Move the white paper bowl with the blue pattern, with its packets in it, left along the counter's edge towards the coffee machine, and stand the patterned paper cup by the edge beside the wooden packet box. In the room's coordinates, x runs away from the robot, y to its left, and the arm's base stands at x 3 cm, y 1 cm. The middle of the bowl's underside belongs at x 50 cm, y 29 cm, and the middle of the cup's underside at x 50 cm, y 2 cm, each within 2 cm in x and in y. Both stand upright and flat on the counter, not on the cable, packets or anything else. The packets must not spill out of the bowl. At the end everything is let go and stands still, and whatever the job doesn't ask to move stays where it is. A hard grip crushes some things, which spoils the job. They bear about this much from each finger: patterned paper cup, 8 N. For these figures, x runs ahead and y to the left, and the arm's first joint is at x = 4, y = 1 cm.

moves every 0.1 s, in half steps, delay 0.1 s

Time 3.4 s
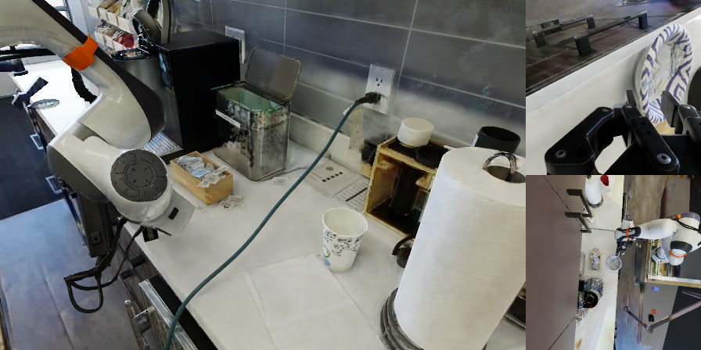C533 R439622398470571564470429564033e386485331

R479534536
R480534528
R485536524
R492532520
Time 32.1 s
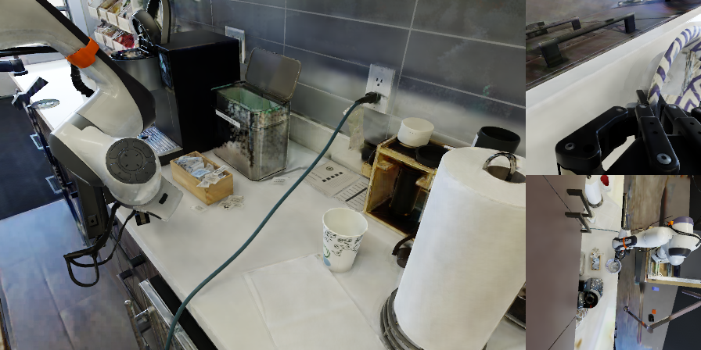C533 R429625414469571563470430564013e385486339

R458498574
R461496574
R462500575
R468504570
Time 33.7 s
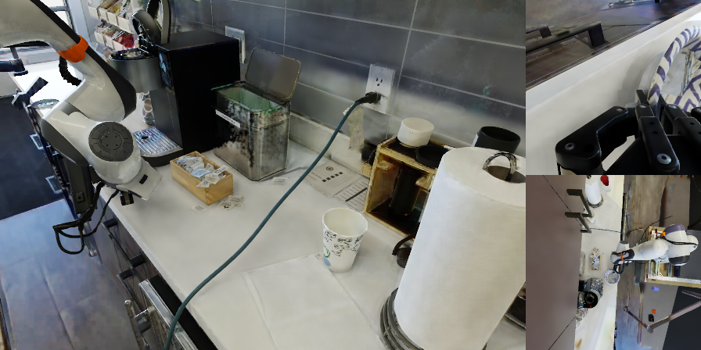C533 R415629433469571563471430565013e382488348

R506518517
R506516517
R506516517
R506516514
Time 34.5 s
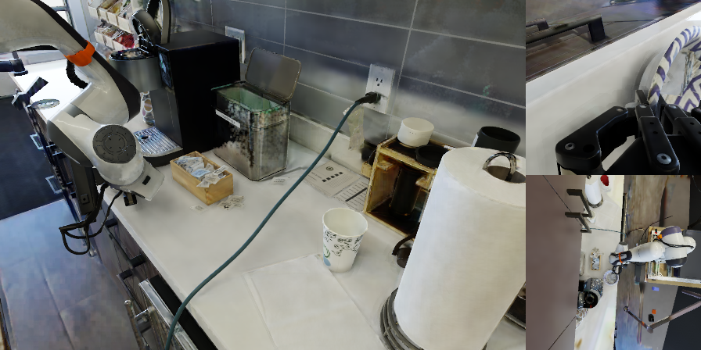C533 R415631436470571564470430564013e383490352

R500500494
R500500494
R500500494
R499500496
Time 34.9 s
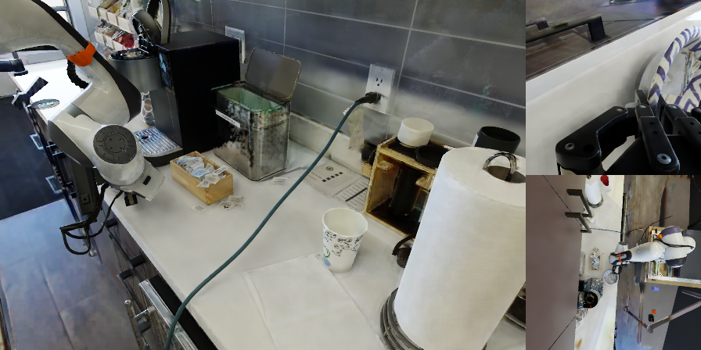C533 R416631436470571564470430564013e383490352

R499500496
R497500497
R497500497
R497500497
R497500497500500500540
R497500494500500500540
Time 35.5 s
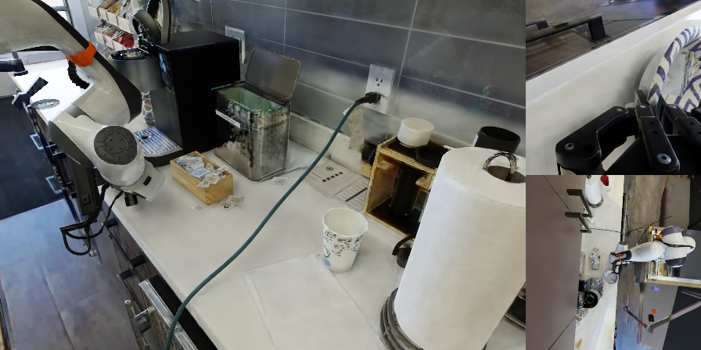C533 R416631436470571564470429564013e384490352

R497498494500498500540
R499494496500498500540
R510478482500500497540
R519470463499500499540
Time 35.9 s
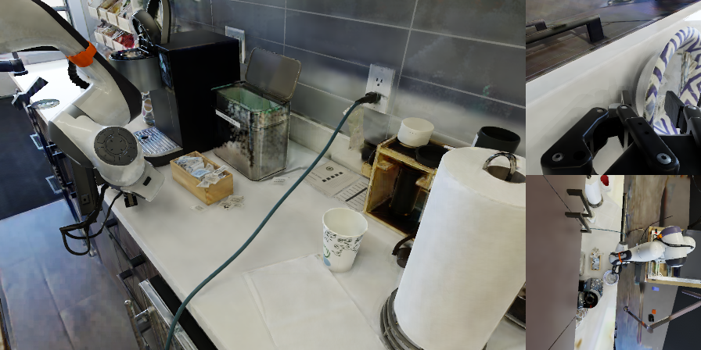C533 R415631436469570564471429564046e384489352

R538460442497500494537
R549450427496500493528
R550442429497502492519
R555438433499504490510
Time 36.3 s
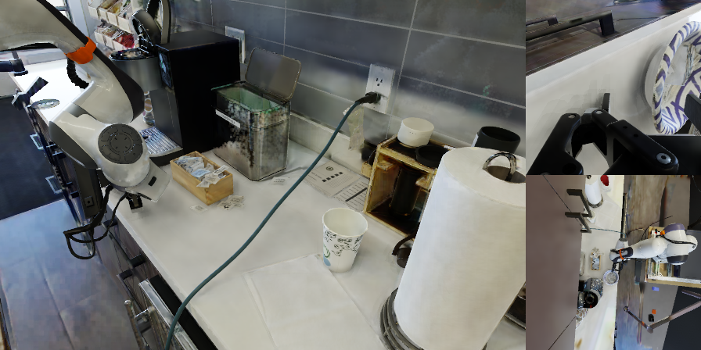C533 R421628429470572563468431564082e384488347

R557440436500504486500
R560444436498502484500
R541454453498502487500
R545460454500502486500
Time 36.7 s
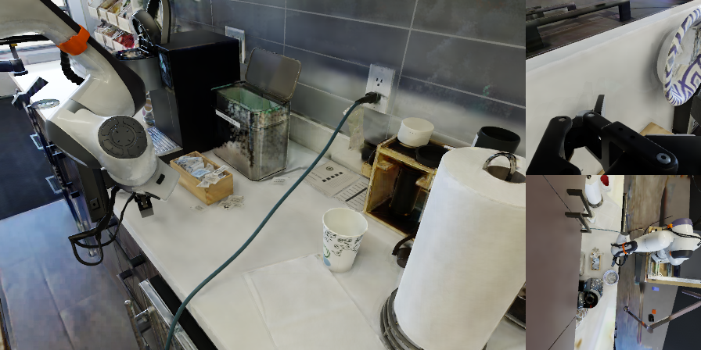C533 R431623420475575562463434565087e383486339

R551464451498502484500
R563466444497502480500
R549468459498502484500
R553468457500500483500
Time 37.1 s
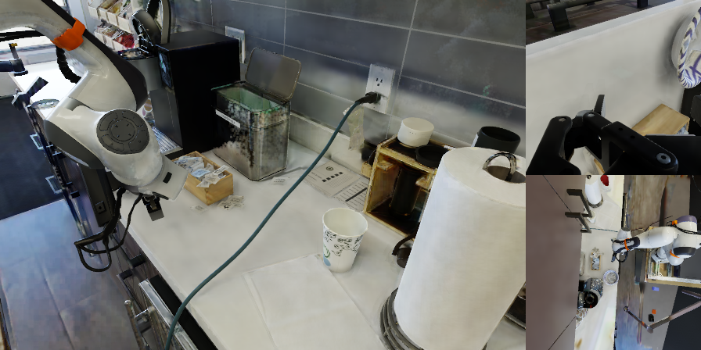C533 R440621413481577561459438567087e382485334

R556470454498498479500
R569470447500498475500
R553470460500500480500
R556470460501500479500
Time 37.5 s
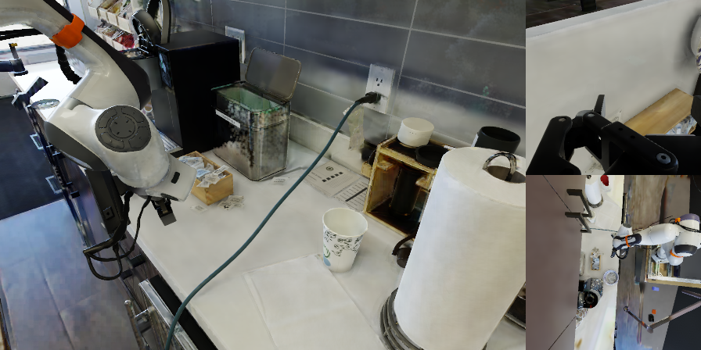C533 R448619406488580559454443568087e382484331

R562468457498498476500
R575468450498498473500
R559470463500498477500
R563468461500498477500
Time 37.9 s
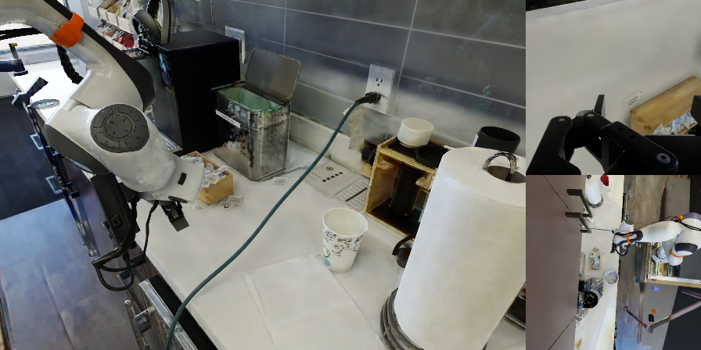C533 R457618399496582558449449569087e382484329

R569468461500498475500
R580466455498498470500
R565468466500498477500
R566468464500498477500
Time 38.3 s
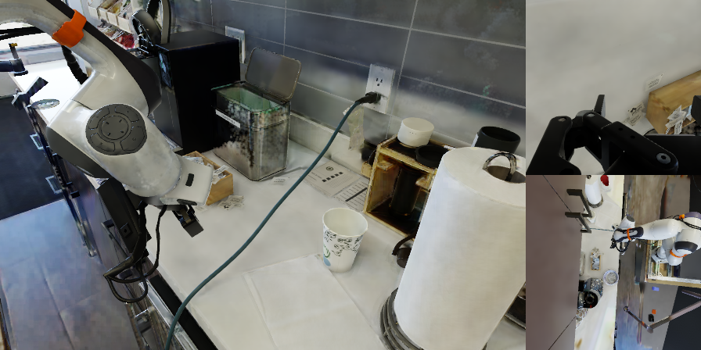C533 R466616392505582556443456569087e382484328

R572468461498498476500
R584468454497498472500
R569472467500500477500
R572474464498500476500
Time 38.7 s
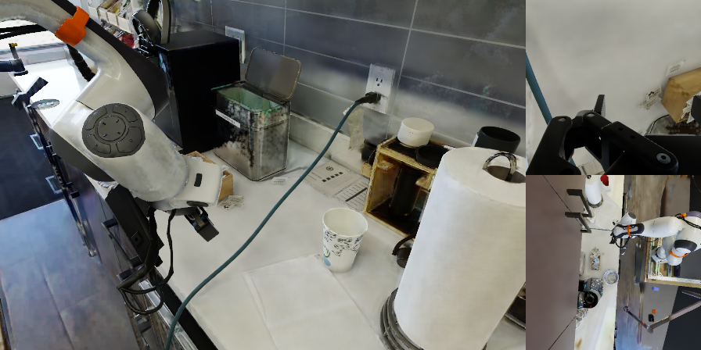C533 R475614385513582555438463570087e383484327

R577476461498500476500
R590478454497500472500
R573482465497500477500
R577482464497500477500
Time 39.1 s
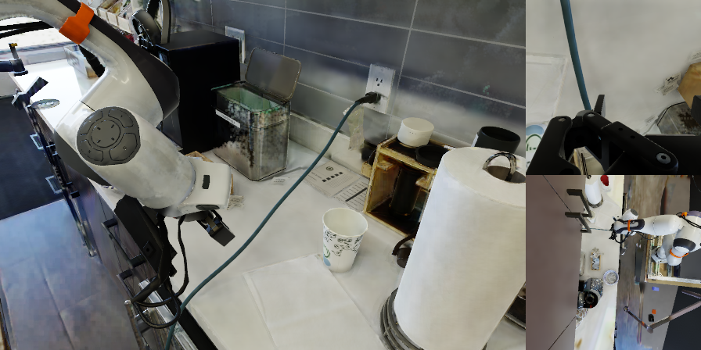C533 R484611379522581555435470570087e384484327

R583482461496500476500
R593480454496500473500
R577482464496502479500
R580484461496502479500
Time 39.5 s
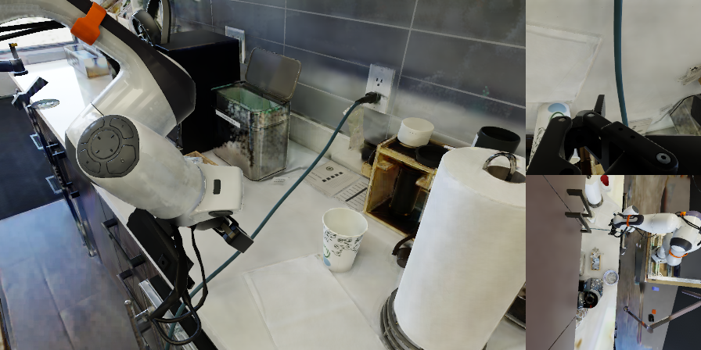C533 R493610372530579554432478570087e386485328

R583482461496500479500
R594480455496500476500
R578482467497500480500
R583486472498498482500
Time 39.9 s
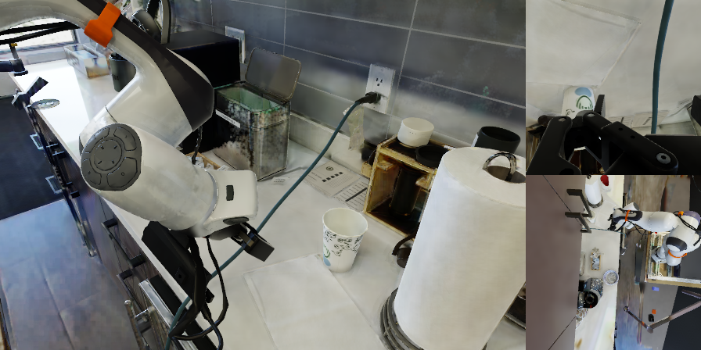C533 R502608366538577551431487571087e390486331

R590490477498498482500
R604490474498498479500
R585492479498498484500
R588500491497498486500
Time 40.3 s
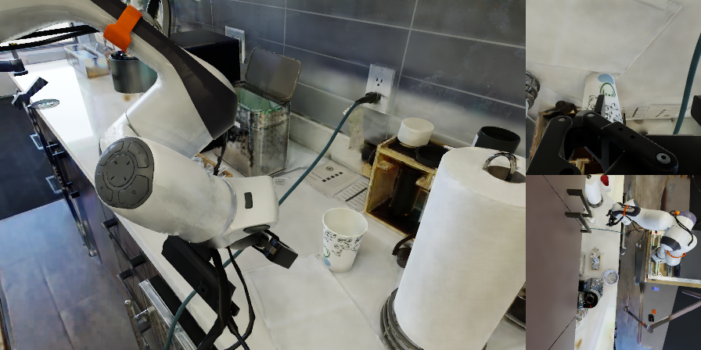C533 R512608361543574551430493571087e395488335

R586504504497498486500
R585506511498498487500
R581508512498500487500
R568506511499500490500
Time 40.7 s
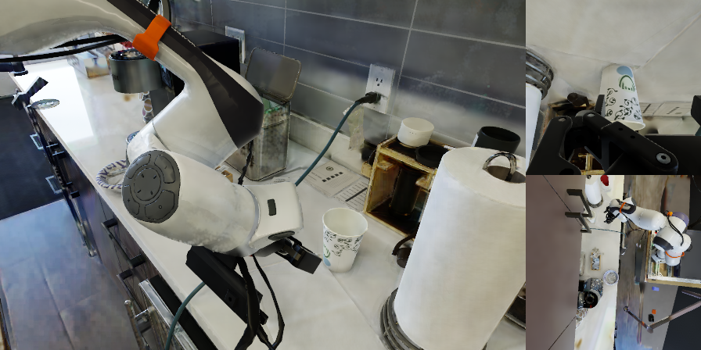C533 R522609360547573550429497571087e401492340

R557504514500500492500
R548500519500498494500
R543496519
R538494521
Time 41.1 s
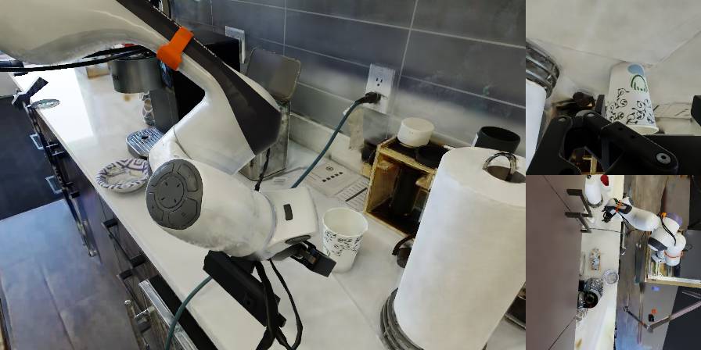C533 R527612361548572549429499571087e405495344

R537494519
R536496521
R534496520
R531494517
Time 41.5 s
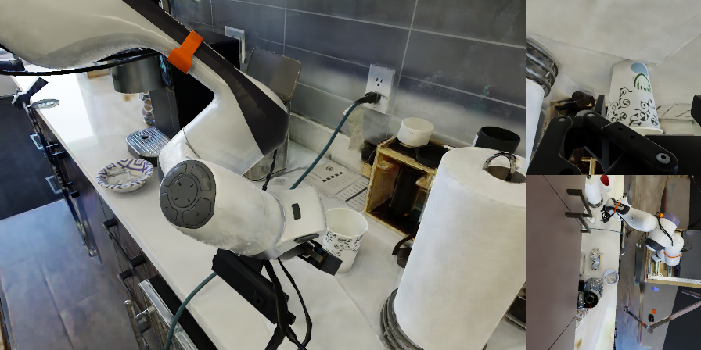C533 R530613362548572549429500570087e407497346

R526490514
R523486511
R520484511
R520482511
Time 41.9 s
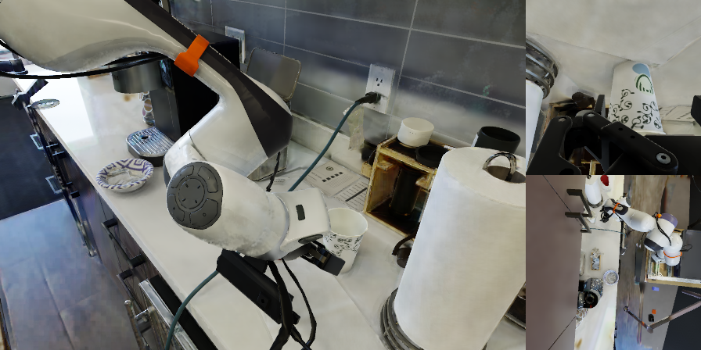C533 R531614363548573549429500570087e409498347

R518484510
R516486510
R510492507
R504498504
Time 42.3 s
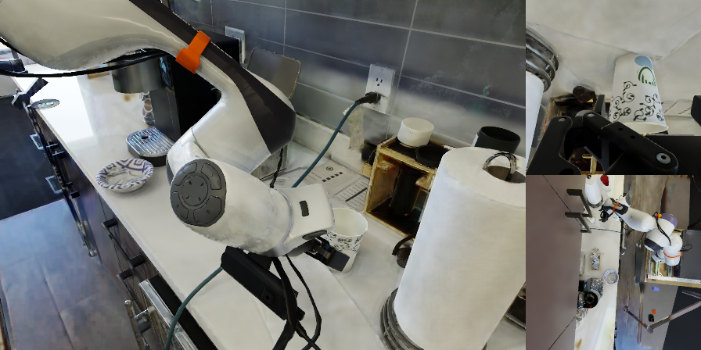C533 R533612364549571550429500570087e409498347

hold
hold
hold
hold
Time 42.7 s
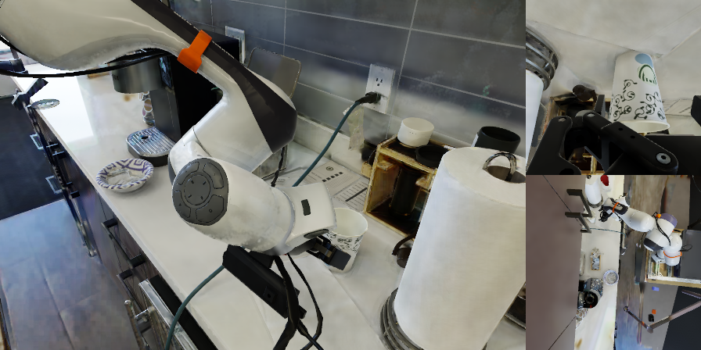C533 R533612364549571550429500570087e409499347

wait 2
R514516514
R527530527
R528532525
R534538528
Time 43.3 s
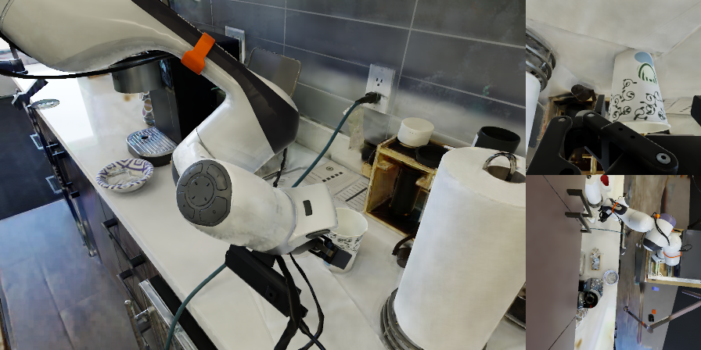C533 R535614366550571551429499571087e410500348

R536534527
R537528525
R534524522
R527516515
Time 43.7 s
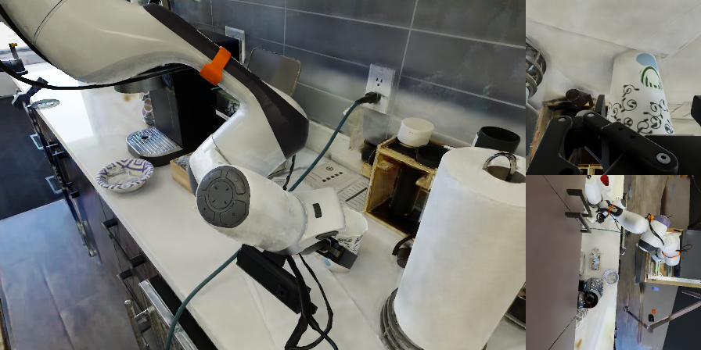C533 R539618370549571550429499570087e414505352

R523512514
R520506511
R518504513
R518504513
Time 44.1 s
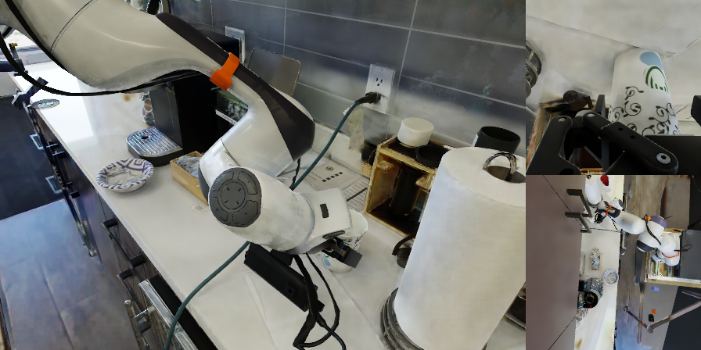C533 R541620373549571550429500570087e417507354

R518504513
R518504513
R516504507
R511502503
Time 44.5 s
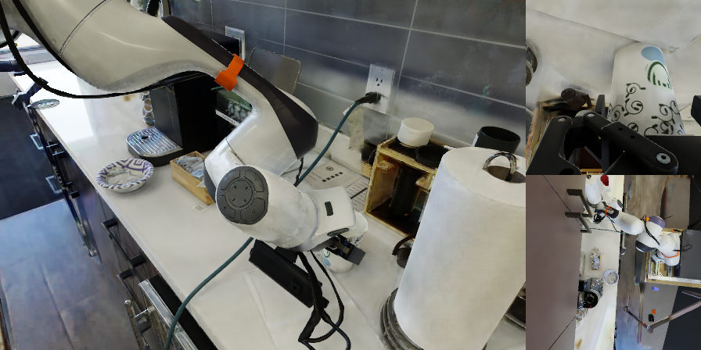C533 R543621375549571550429499570087e418509354

R508502500
R504500499
R504498499
hold
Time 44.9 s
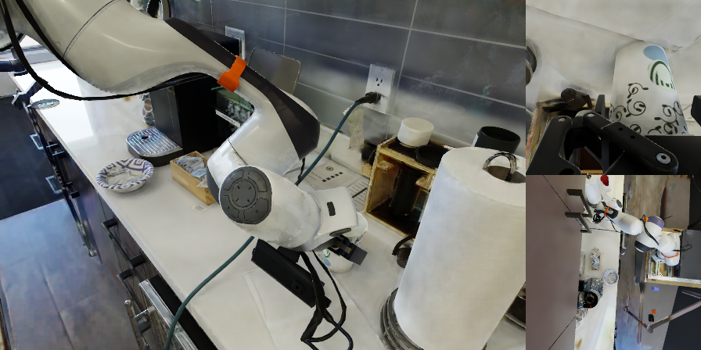C533 R544621375549571550429499570087e418510355

hold
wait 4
R500502500499500499495
R500502500499500499495
hold
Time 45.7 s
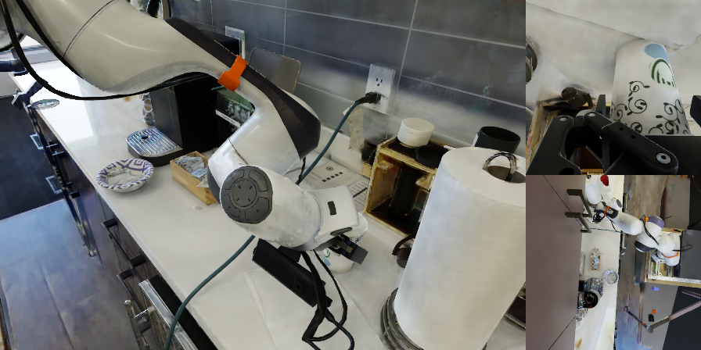C533 R545621375549571550429500570084e418510355

hold
hold
hold
hold
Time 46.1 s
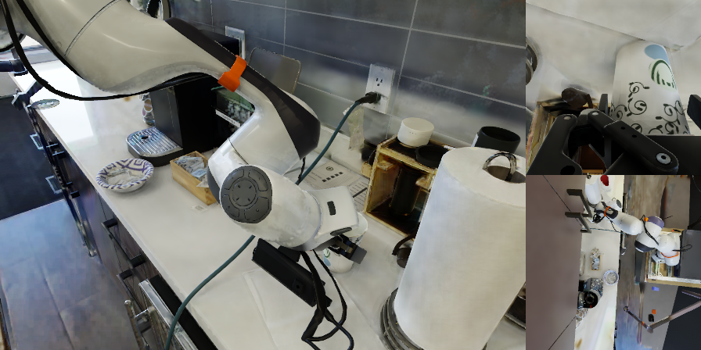C533 R545621375549571550429500570082e418510355

hold
hold
hold
R501490501
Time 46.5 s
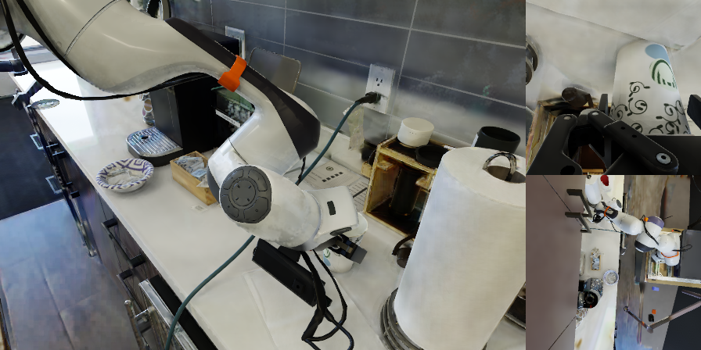C533 R545621375550571550429500570082e418510355

R503482506
R504470507
R501458507
R497448506
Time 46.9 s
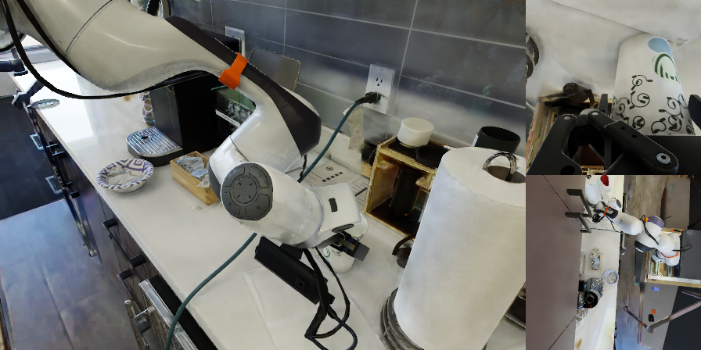C533 R546620376551570550429501570082e418510355

R492440503
R487450502
R484464502
R483480500500502506500
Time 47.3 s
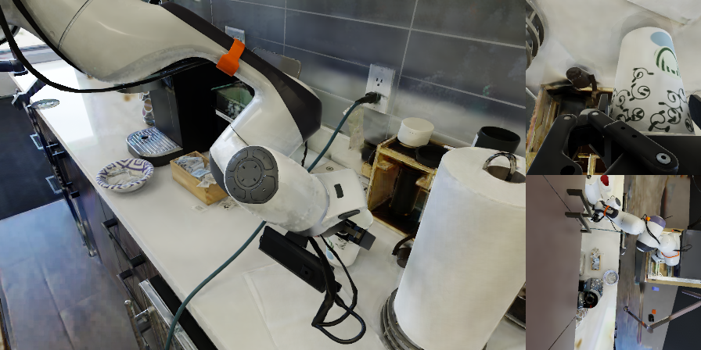C533 R548614376551570550429502570082e417508354

R480490497501502507500
R480494497
R482496499
R486496500
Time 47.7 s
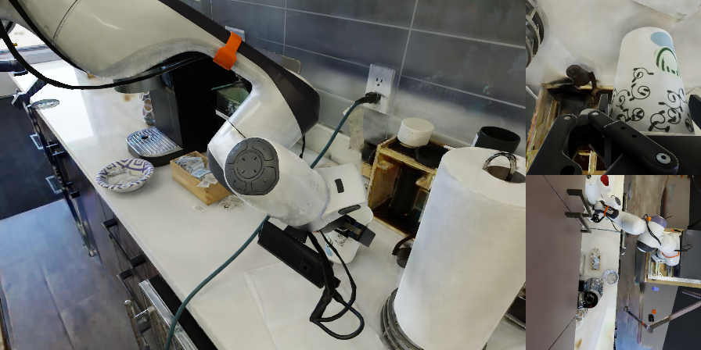C533 R547612376550571550429501571082e416507354

R492496500
R497498500
hold
hold
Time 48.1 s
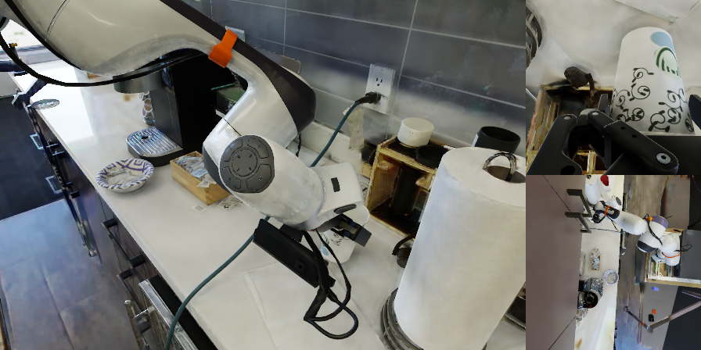C533 R545612376550571550430500571082e415506353

hold
hold
hold
hold
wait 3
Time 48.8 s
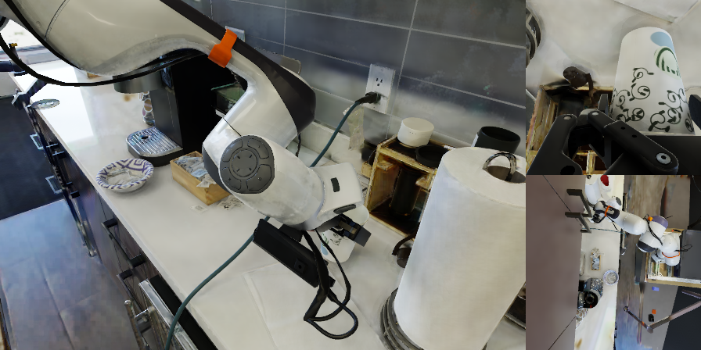C533 R545612376550571550429499571082e415505353

hold
R490490496
R479482493
R457464486499496499500
R436450482499492499500
R412430478500486500500
R394418477501482499500
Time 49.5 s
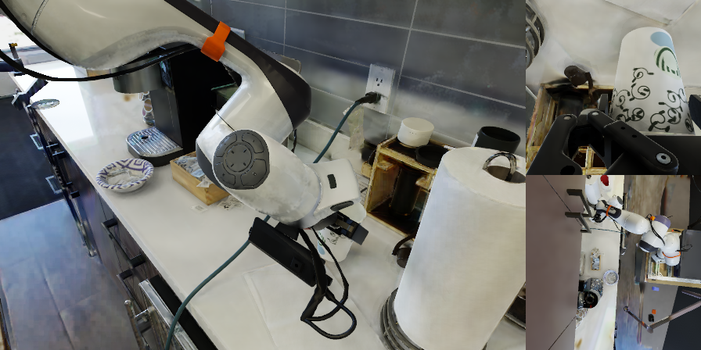C533 R542608374548572550428500569082e412502350

R378412478503478500500
R367412484504476499500
R366424494504476499500
R367436504504476499500
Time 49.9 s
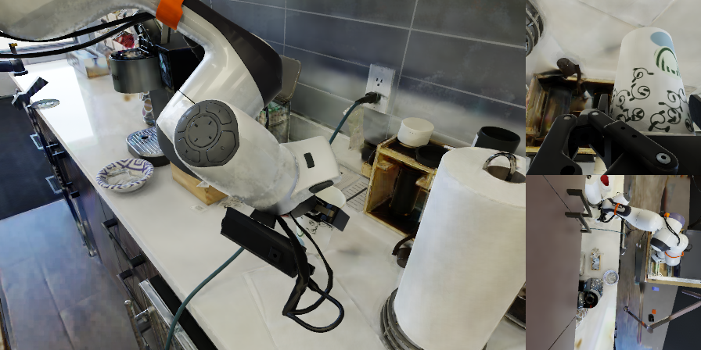C533 R529597370543572554422501562082e401492341

R383450511504478499500
R386462519504480499500
R388470525503480500500
R398476526501480499500
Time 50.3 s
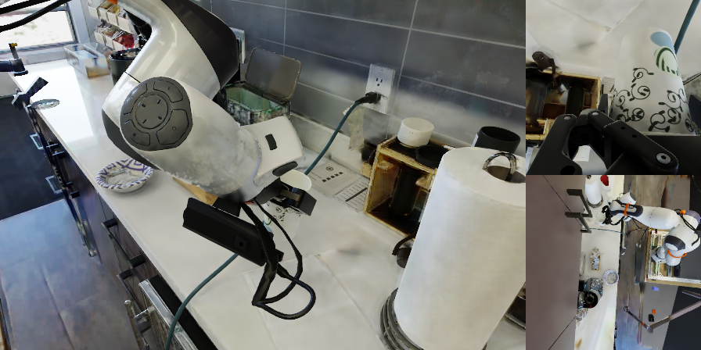C533 R514591371537572559415500553082e389486329

R398480532501480499500
R398482538503482497500
R407486538503484497500
R406488539501484496500
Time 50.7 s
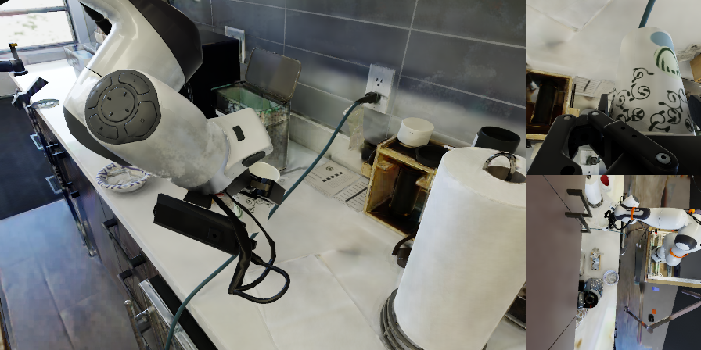C533 R500590375530572563410499544082e382484322

R407490538500482494500
R414490536500484494500
R414496536500484494500
R414502539500484494500
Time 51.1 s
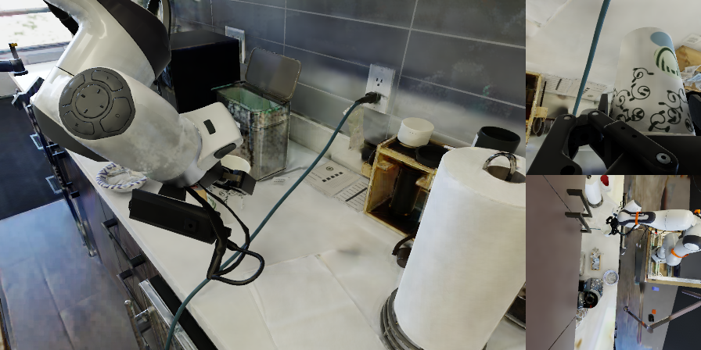C533 R487590381523571566406497535082e375483316

R421506535500484494500
R421516537499484493500
R425524539499484493500
R432524537499486493500
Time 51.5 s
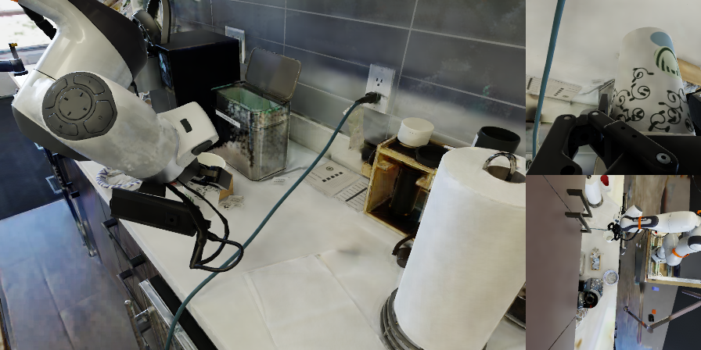C533 R475593387516571568404497527082e372483313

R438534540501488493500
R441542543501490493500
R449542540501492493500
R455554537499494493500
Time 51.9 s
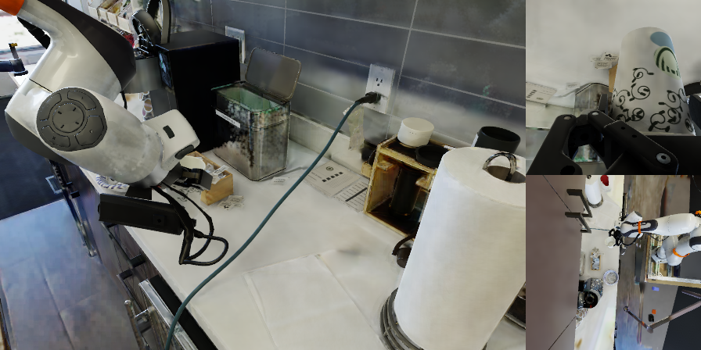C533 R465598393511571570402497519082e372483313

R459564536499498493500
R469564529496500493500
R478568523494500494500
R487564516494500494500
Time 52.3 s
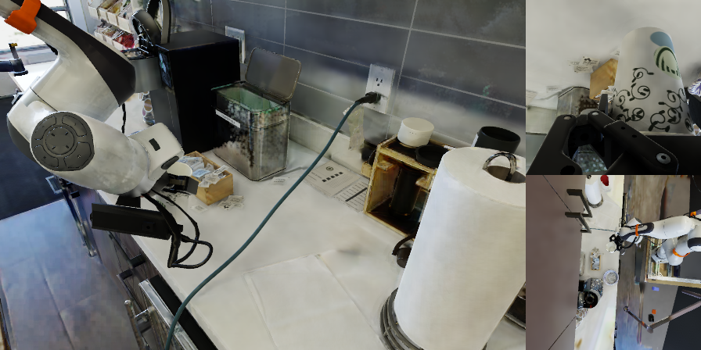C533 R457606399510569571401497516082e375483316

R493558513494502494500
R500544508494502494500
R504536507494502494500
R510530507496502496500
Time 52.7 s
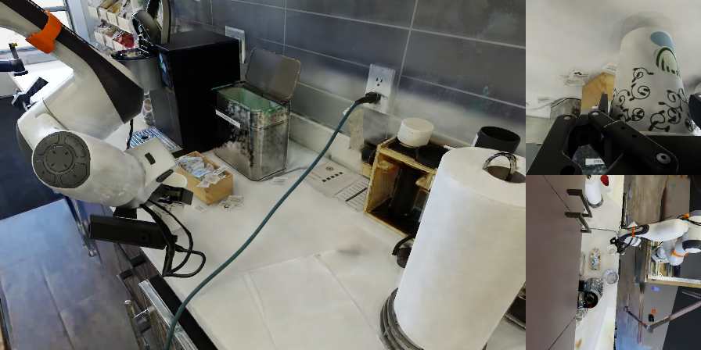C533 R454613400510570571401497516082e378483322

R513528507497502494500
R514524508
R513524507
R514524506
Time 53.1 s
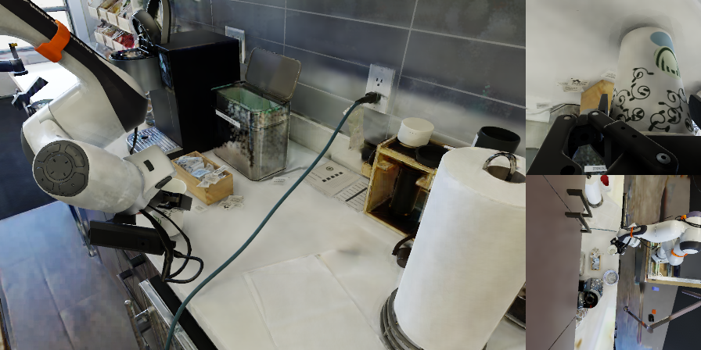C533 R453617400510571570401498517082e380483325

R514524503
R514520503
R517516503
R517510503
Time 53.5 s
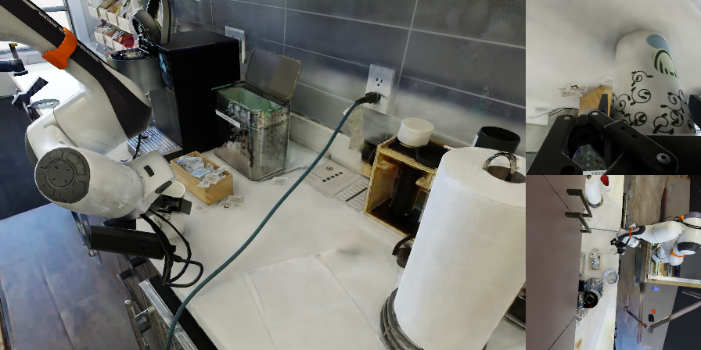C533 R452620400510571570401498516082e381484327

R517506503
R517504503
R517504503
R514504503
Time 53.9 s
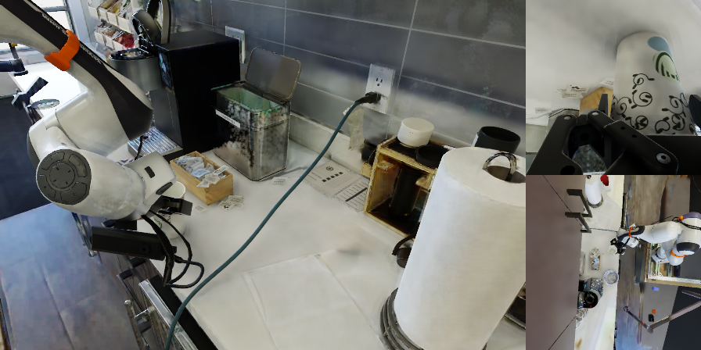C533 R453620400511571570401499517082e381484328

R510504501
R506504500
hold
hold
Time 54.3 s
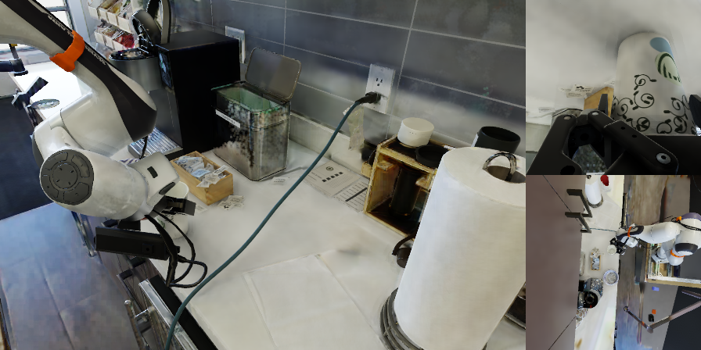C533 R455621401512571570401500517082e382484329

hold
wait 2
R497498500500500500505
R494498500500500500505
R491498497
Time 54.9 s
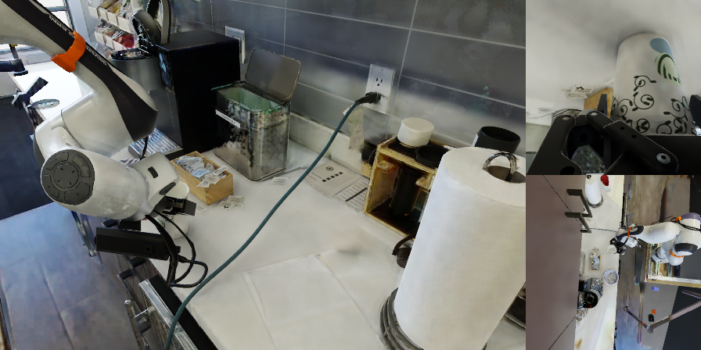C533 R455621401512571569401500517085e382484330

R491498494
R487496479
R484496465
R480482444
R475466428
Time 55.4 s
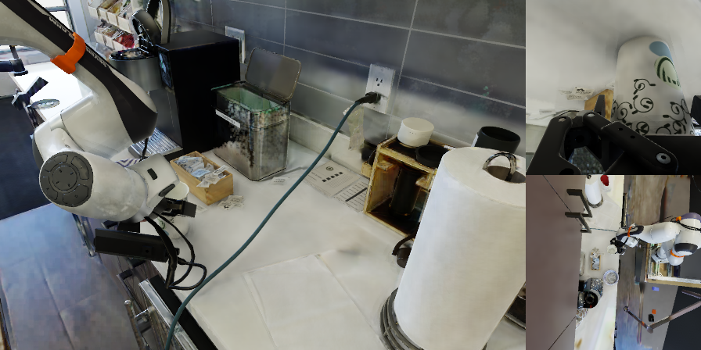C533 R455621399512571569402500517087e382484328

R477434429
R478406437
R478398451506502500500
R478402459506502500500
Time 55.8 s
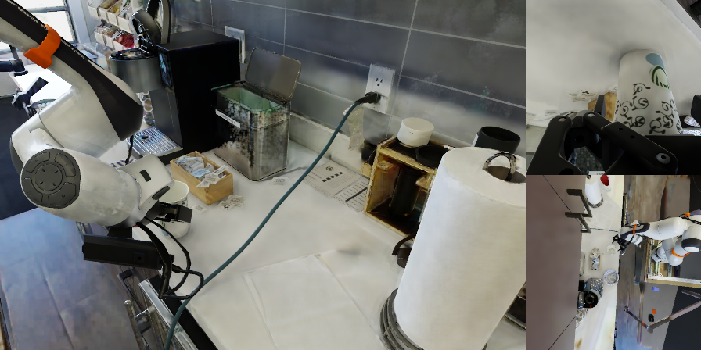C533 R454616390511573568401500516087e377483319

R477430472
R477456480
R477480486
R480492489
